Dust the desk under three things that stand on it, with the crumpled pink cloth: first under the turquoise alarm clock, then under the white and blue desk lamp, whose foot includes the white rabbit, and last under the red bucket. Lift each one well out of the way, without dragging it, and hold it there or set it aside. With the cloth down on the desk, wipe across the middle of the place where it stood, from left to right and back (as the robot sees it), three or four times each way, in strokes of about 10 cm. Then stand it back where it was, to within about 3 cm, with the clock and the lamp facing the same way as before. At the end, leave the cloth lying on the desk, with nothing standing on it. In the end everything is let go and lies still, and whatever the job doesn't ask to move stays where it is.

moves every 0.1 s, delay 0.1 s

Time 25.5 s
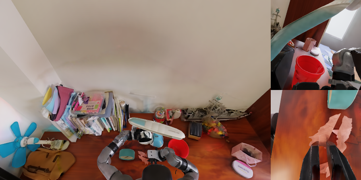C546 R518733310434576498498500600010e579710290 L525686336595469495484465408081e456695300

L495464502501498462500e523540499
L491464501502497462500
L488463501503496463500
L486467499501497463500
L485469499499498463500e537526495
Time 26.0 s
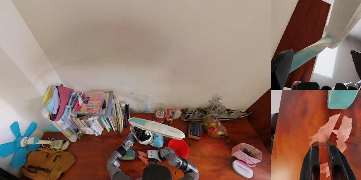C546 R518733310434576498498500600010e579710290 L524674336567426497472478407081e466709300

L483471498499498464500e541524493
L483472497500498465500
L487478496501499474500
L490484497500499481500
L495490497501500490500e516503497
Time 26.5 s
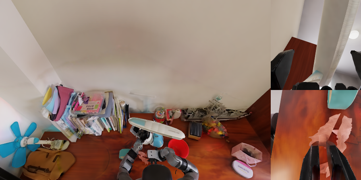C546 R518733310434576498498500600010e579710290 L517663336522402500468492406081e482717298

L498493497501501495500e511502498
L501496496
L503498496
L503498496
L503498495
